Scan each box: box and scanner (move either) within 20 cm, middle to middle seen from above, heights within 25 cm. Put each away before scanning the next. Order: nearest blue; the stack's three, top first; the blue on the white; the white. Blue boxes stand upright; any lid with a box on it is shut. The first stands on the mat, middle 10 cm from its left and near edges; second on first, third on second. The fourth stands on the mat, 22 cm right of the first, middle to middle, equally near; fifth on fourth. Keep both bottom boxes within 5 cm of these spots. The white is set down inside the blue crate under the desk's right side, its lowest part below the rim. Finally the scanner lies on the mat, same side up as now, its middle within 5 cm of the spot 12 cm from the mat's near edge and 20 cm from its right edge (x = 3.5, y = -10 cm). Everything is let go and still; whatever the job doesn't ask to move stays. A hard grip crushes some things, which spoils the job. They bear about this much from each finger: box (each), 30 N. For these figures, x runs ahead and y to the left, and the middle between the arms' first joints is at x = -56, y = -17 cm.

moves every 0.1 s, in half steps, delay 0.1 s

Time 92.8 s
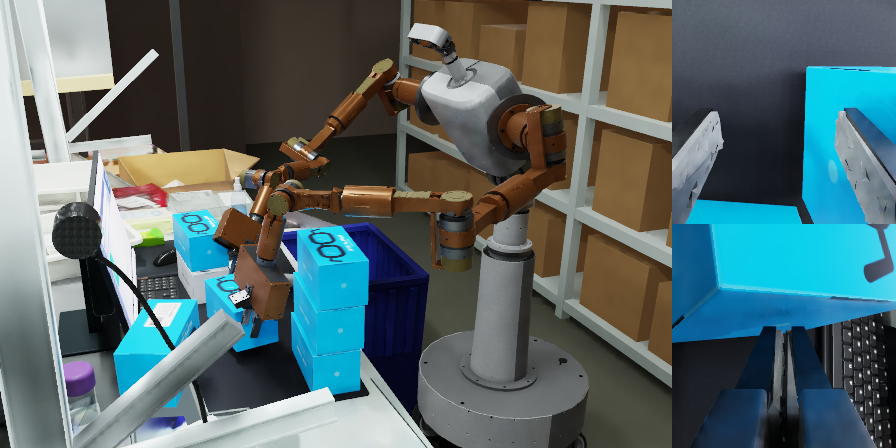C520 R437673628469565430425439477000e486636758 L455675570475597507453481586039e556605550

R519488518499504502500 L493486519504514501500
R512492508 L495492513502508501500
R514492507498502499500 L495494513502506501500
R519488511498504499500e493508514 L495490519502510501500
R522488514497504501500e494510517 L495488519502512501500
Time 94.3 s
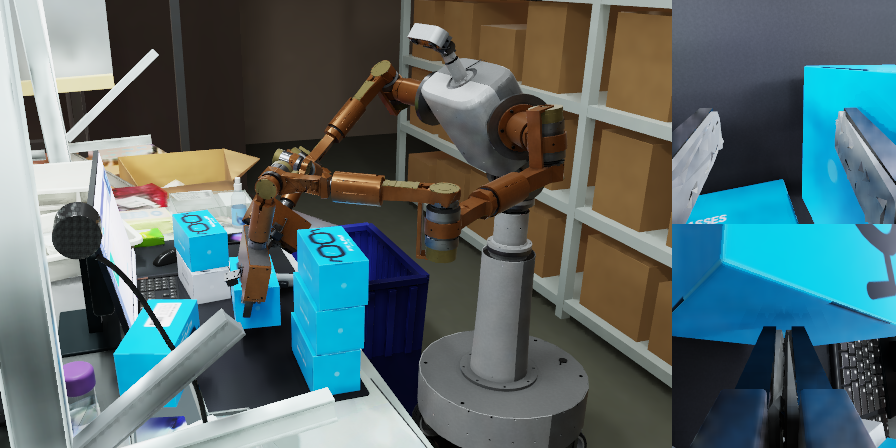C520 R452666639460563434424436485000e486647767 L452667579479596516482480596039e550602554

R515492505 L498492516502508501500
R517492506 L498492518502508501500
R522490510500502500500 L498490523503512499500
R526488509500504500500 L498490525503514499500
R524488509497504501500 L498490523502512501500
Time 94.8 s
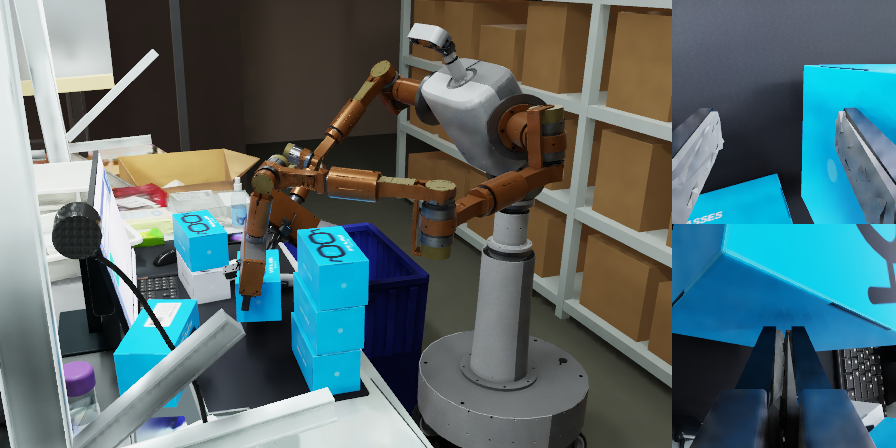C520 R457664643457563435424436487000e488649768 L452665583481596518491480598039e549601556

R524490509497504501500 L500490523502512501500
R526490509499504502500 L499490525504514501500
R526490509499504502500 L499492525504514499500
R527490508 L499494525503514499500
R527492508499504502500 L499492527503514499500
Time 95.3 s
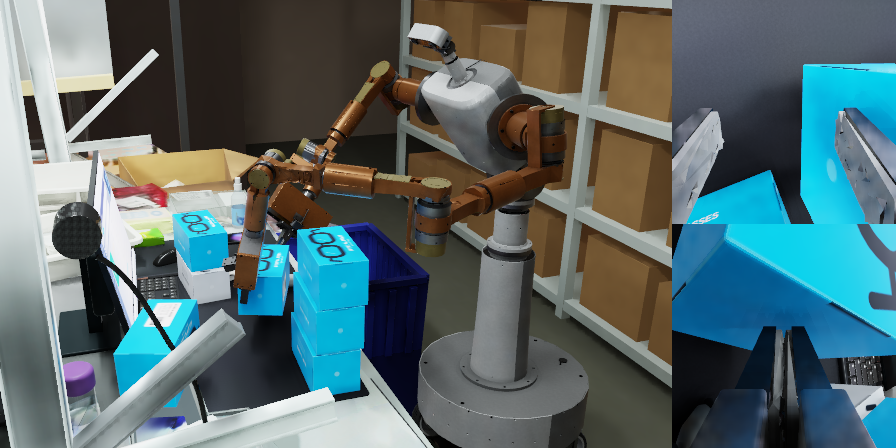C520 R464662646454563437425435490000e490651768 L451663587483596521503479598039e547600558

R527490508 L499492525503514499500
R528492506499504502500 L499494525502514501500
R519494505 L500494523502512501500
R522494504500504500500 L501496522503512499500
R526496503500506500500 L502498524503514499500
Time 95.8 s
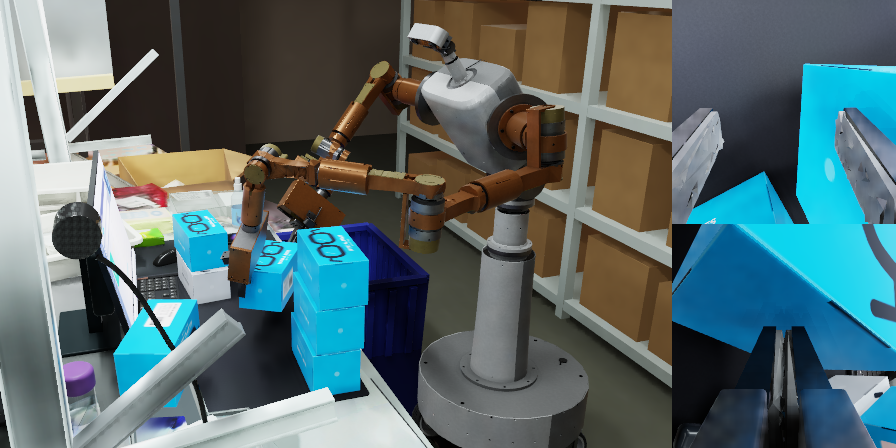C520 R471661648452563439425434492000e493653766 L451662592485596524515479597039e544600560

R529496502499504502500 L501500526503516499500
R528498504499504502500 L501500526503516499500
R526496503499504502500 L501498526503516499500
R526502499499504502500e503494491 L502502524503516499500
R525506496499506502500e504492489 L503508522503516499500
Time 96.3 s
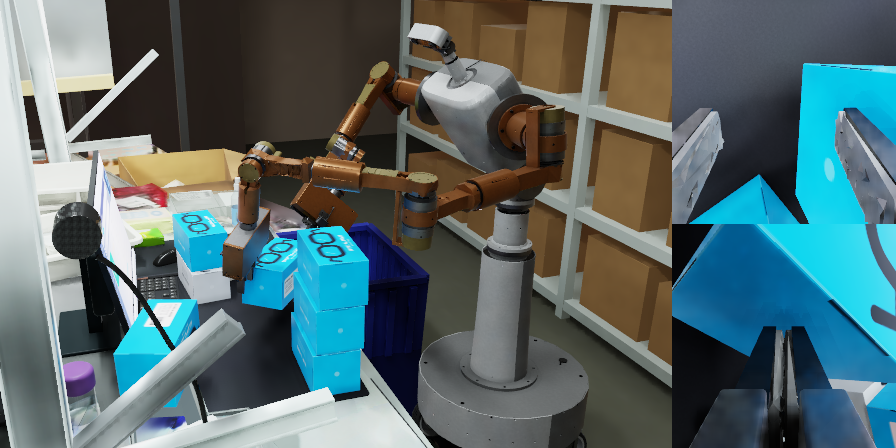C520 R479661649449562441426433494000e497654764 L450662597489596526529478593039e541600564

R525506494 L503510522503516499500
R525506494499506502500 L503510522503516499500
R521506495499506502500 L501508520501514498500
R518512492 L502514513501512498500
R515516488500504500500e501490490 L502518511503512499500
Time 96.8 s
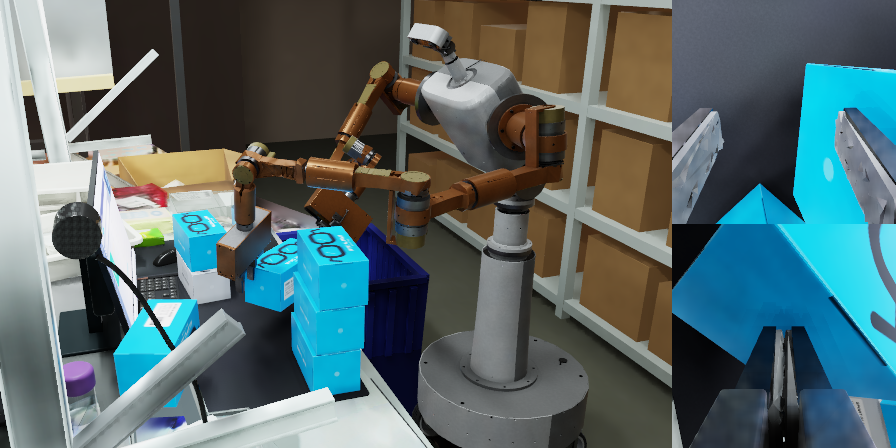C520 R486662647446561443426432498000e501653761 L450664601492596528541478588039e538601568

R513520488e500486487 L504520508503512499500
R514516486499504502500 L502522507501512498500
R514518486 L502522507501510498500
R513518488500504500500 L504520508503510499500
R508520488e502490488 L503522503503508499500
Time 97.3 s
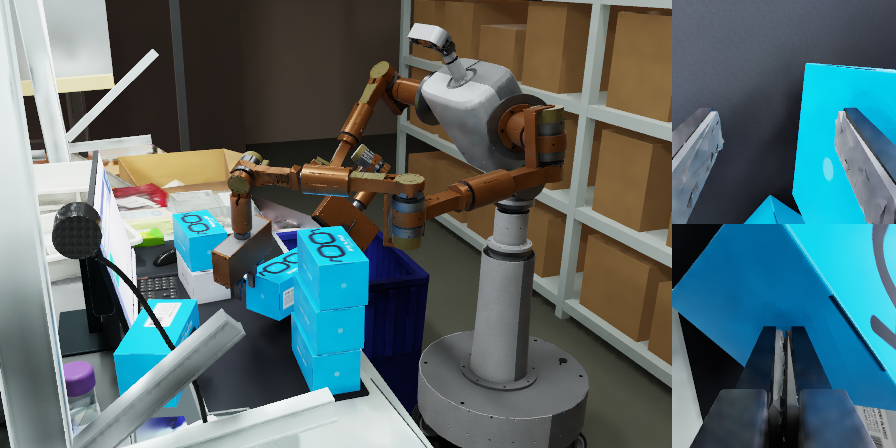C520 R490668644444561445427432499000e504652758 L450669601495596529550477584039e536603571

R505520485e497486490 L500524500501506498500
R502520484499502502500 L501524498501506498500
R504522484 L501524498503506499500
R504522484 L501524498503506499500
R504522484500504500500e505488487 L501524498501506498500
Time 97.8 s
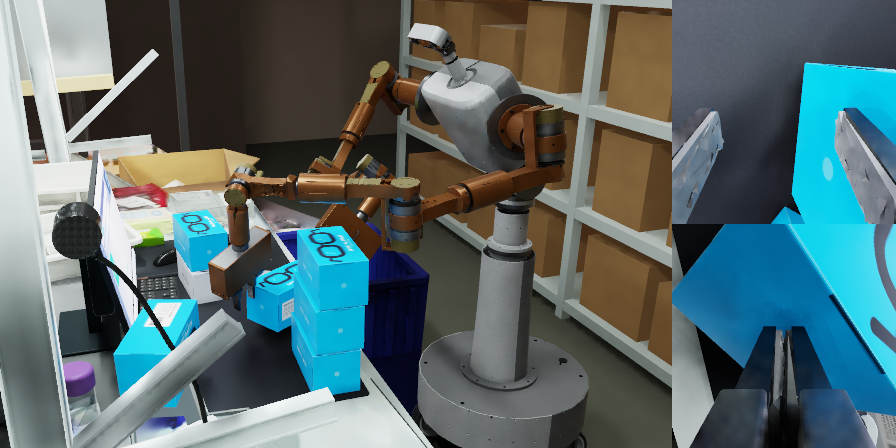C520 R492674641443561446427432500000e505651756 L449675600497595530555476580039e535605574

R501514490e498484489 L502516501
R499510496 L503516503
R499516497 L503520503
R498518499 L504520506
R496514499 L502516505
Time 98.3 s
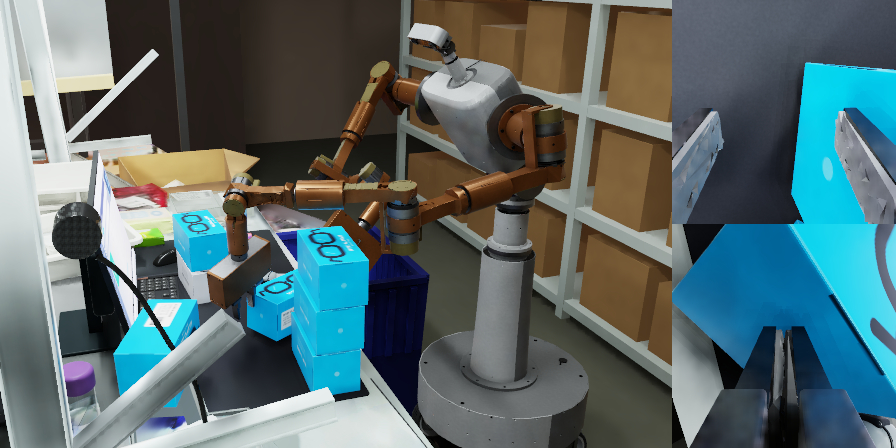C520 R493679639442562447427432501000e506650755 L449680600498595530556477579039e534607576

R496510499e489492500 L503514503
R498510499e487490502 L503512503
R502504507 L498506495
R509500516 L494502487
R512494519 L491500488
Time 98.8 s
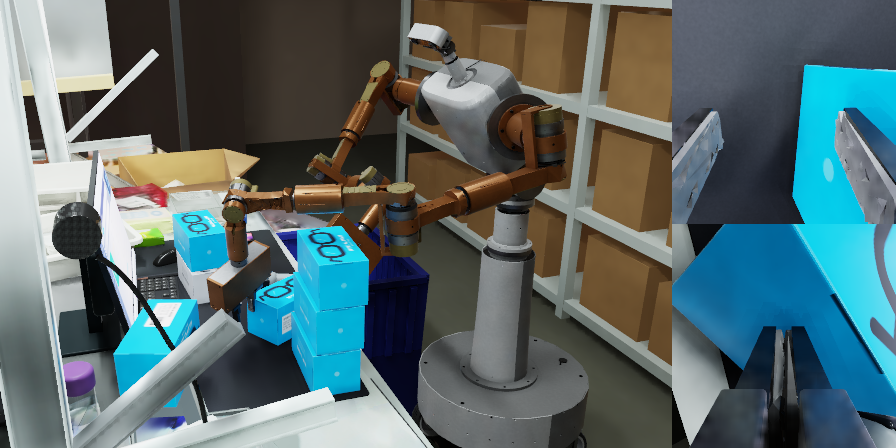C520 R492681640441561447427431502000e504650755 L449683600499595531556475579039e533609578

R515486516 L490500488
R514488514 L491500490
R502486513e480490503 L496494492
R491484514e473486505 L500490494
R487482512 L500490494
